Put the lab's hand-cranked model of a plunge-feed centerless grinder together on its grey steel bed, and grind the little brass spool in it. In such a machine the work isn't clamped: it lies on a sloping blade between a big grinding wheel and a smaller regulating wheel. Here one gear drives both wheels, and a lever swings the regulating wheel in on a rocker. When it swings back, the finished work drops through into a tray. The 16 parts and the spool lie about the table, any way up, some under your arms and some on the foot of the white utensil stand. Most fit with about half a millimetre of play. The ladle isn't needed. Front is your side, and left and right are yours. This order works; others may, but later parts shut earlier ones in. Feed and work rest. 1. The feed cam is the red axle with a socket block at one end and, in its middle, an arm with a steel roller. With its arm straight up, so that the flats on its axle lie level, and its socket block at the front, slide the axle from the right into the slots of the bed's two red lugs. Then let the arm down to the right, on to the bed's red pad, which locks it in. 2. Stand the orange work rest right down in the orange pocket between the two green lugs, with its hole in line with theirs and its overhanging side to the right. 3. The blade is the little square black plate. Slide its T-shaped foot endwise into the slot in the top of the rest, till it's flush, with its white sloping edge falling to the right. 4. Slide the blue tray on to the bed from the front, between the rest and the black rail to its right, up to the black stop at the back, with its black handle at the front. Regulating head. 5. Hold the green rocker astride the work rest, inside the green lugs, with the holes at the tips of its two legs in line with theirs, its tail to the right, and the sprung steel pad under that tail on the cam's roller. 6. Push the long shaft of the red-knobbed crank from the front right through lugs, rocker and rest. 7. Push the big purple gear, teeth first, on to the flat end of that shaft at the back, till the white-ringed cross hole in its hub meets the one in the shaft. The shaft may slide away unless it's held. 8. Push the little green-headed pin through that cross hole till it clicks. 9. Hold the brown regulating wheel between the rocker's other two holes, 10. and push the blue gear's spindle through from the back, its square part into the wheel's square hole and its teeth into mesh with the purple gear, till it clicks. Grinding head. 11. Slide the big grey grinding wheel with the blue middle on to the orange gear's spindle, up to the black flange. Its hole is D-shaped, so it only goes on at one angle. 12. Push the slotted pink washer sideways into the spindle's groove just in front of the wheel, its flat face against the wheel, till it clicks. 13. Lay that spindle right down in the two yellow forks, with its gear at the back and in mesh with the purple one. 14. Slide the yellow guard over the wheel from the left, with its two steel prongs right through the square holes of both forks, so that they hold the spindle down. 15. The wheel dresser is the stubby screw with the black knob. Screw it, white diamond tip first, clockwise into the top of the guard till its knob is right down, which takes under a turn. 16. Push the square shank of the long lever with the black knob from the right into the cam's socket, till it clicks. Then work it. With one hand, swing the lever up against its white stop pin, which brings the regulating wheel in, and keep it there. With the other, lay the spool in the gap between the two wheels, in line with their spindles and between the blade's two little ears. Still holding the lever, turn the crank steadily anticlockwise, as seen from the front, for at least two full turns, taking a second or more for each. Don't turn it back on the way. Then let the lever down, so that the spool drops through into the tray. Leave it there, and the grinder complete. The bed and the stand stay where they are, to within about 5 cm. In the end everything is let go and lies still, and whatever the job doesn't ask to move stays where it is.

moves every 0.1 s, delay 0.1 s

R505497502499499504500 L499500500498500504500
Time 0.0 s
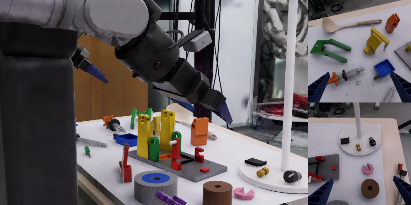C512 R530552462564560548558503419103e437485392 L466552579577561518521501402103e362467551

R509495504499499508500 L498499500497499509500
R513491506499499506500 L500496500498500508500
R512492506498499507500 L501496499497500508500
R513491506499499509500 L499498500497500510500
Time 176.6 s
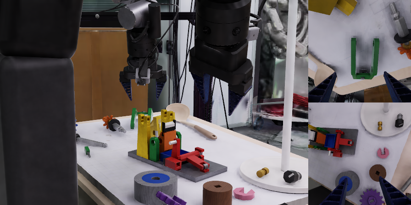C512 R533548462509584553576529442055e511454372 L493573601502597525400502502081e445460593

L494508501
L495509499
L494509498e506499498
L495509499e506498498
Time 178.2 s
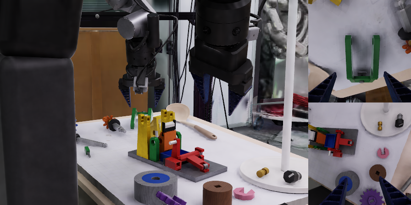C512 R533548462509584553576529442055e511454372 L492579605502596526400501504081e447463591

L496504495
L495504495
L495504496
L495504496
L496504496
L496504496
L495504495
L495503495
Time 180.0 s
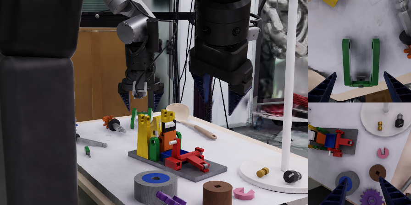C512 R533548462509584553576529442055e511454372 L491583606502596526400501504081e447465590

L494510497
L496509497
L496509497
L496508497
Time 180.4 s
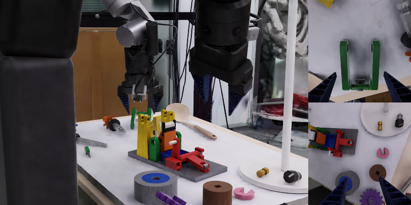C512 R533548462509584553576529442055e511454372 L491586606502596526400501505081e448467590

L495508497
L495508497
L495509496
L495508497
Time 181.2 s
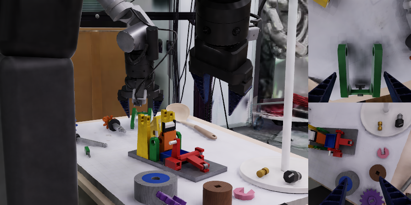C512 R533548462509584553576529442055e511454372 L490589607502596526400501505081e448470588

L496507496
L495505495
L495504495
L495504496
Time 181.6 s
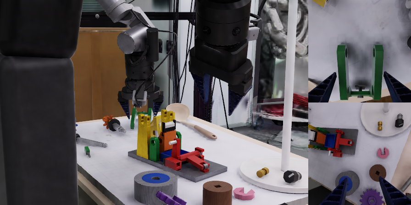C512 R533548462509584553576529442055e511454372 L491590607502596526400501505081e449470588

L495504496
L495504496
L496504495
L496504495
L497502497
L497502497
L497502497
L497502497
L497502497
L497502497
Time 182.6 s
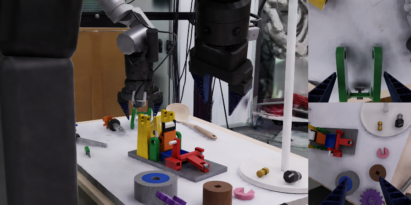C512 R533548462509584553576529442055e511454372 L490590607501597526400500505081e449471588

L498501498
hold
hold
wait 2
L500501500500501500460
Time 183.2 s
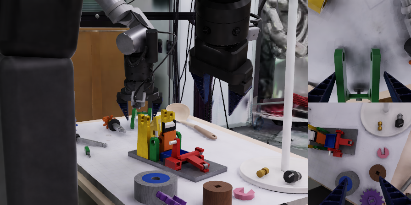C512 R533548462509584553576529442055e511454372 L490591606501597526400500505081e449471588

L500500500500501500460
L500500500500500500460
L500500500500500500460
L500500500500500500460
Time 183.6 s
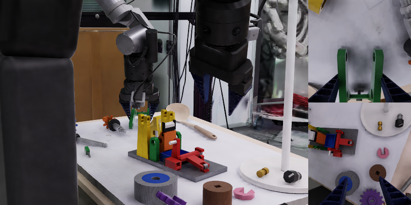C512 R533548462509584553576529442055e511454372 L489591606501597526400500505064e449471588

L500500500500500500460
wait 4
R502505497498501501500 L499494499
R504510494496503502500 L498489498499498500490
R506511493496504503500 L500485500
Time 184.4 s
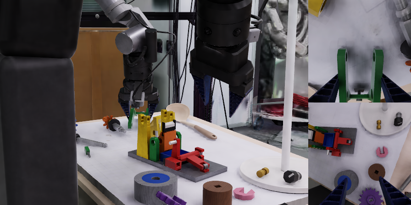C512 R533549461509585551576528441055e511455372 L488590605500597525400499504064e448470589

R507511493496504503500 L501484500500498499490
R506509495497503502500 L502487499
R504509495497503502500 L502490501500497498490
R505510493496504502500 L502491502499494497490
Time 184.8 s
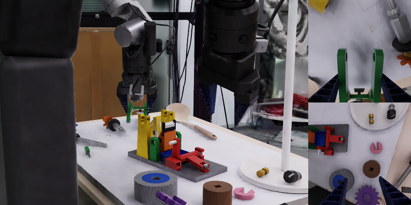C512 R535553458508588546572527436055e512459373 L487585605500597524400499501064e446466590

R506511493496505503500 L501491503499494497490
R506511493496504503500 L501492502499494498490
R506511493495504502500 L501492501499494498490
R506511494496504502500 L502492502500494497490
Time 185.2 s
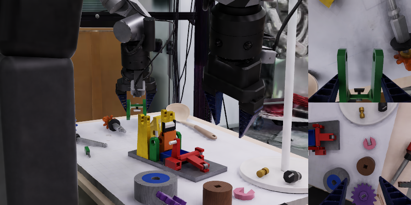C512 R538558455507592540567525430055e513462375 L486583605500597523400502492064e444464592

R506511494496504502500 L501492502500494498490
R506511492496505502500 L500493502499494498490
R506511493496505502500 L499493502499494497490
R506511493495504502500 L499493502500494497490
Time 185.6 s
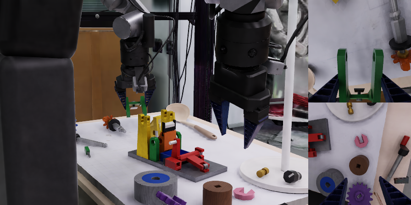C512 R540563451507594533560522423055e514467377 L486580605501598522402505482064e442462593

R507511494496504502500 L498494501499494498490
R507511494496504502500 L498494502499494498490
R505511492496505502500 L498494502499494498490
R506511493496505502500 L497494501499494498490
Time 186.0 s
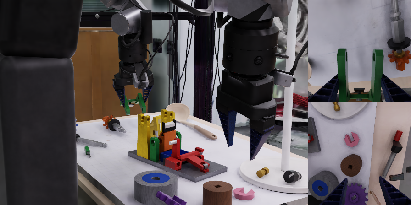C512 R543567449506596526555519419055e515470380 L484578605501598520404507474064e440460594

R506512493495504502500 L497494502499493498490
R506511493495504501500 L496494502500493498490
R506511493496505501500 L497494502500494498490
R506511493496505502500 L497495502499495498490
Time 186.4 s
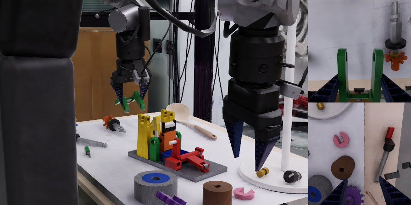C512 R545572445505598519549514414055e516474382 L482576605502598520407509465064e438459595

R506511493496504502500 L497495501499494498490
R506511493495504501500 L497495500499493498490
R506511493495505501500 L498495499499494498490
R506511494496505501500 L497494500499494499490
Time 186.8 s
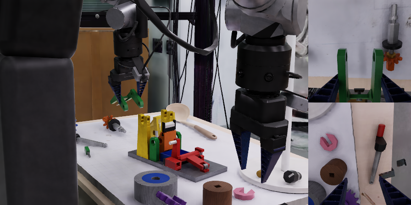C512 R547576442505599513544510411055e517477385 L481575605502598518410510457064e436458595

R506512492496505501500 L497494500499494499490
R505511493495504501500 L497495501500494498490
R506511493495504501500 L496495498499492498490
R506511494496504501500 L495495495499491498490
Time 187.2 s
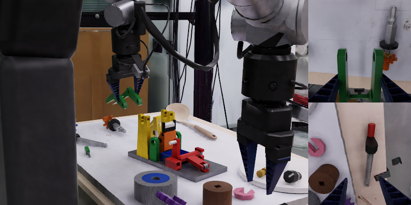C512 R549580439504600506538504408055e518480388 L479573604502598517415511449064e434456596

R506511492496505501500 L497495494499490497490
R505511493496505501500 L497495494498491497490
R503506496497503501500 L496495493498490497490
R501502500 L496495490498487497490
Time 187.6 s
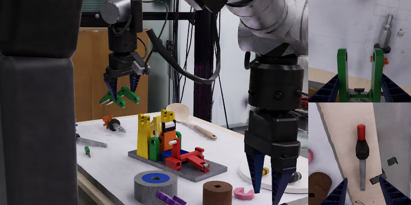C512 R552585436503600500533500406055e519483392 L477571601503599515424512436064e431455596

L496496490498489498490
L497497490498489498490
L497497489498486497490
L497497489498488497490
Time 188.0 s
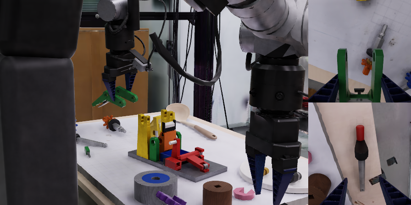C512 R552585436503600500532499405055e520483392 L475570597504599513437512423064e429454597

L497497490499489498490
L497498489498487498490
L499498490498489498490e493504500
L499498490498488498490e492504500
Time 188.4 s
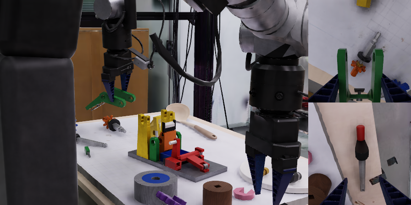C512 R552585436502600500532499405055e520483393 L473570591504599510454511412064e427454597

L498498488498487497490
L498498489498489498490
L498499489498488498490
L500499488498487498490
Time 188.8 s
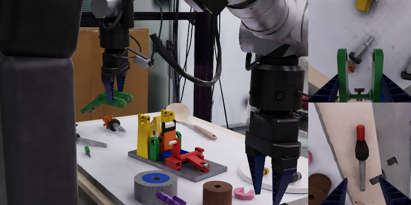C512 R552585437502600500532499405055e520483393 L472570586506600508473509404064e425456597

L499499489498489499490
L500498490498490498490
L499499489498490498490
L499499491498490499490
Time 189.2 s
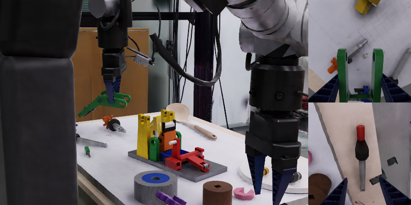C512 R552585437502600500532499405055e520483393 L471569582506600506487507401064e424456597

L500499493499492499490
L501499494499493499490
L501500493499493499490
L501500493499494499490
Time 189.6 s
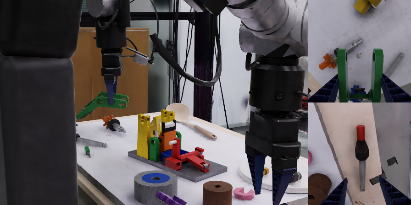C512 R552585437502600500532499405055e520483393 L470569578506600505501505400064e423457597

L500500493499495499490
L501499495499495499490
L501499495499496499490
L501499497499497499490
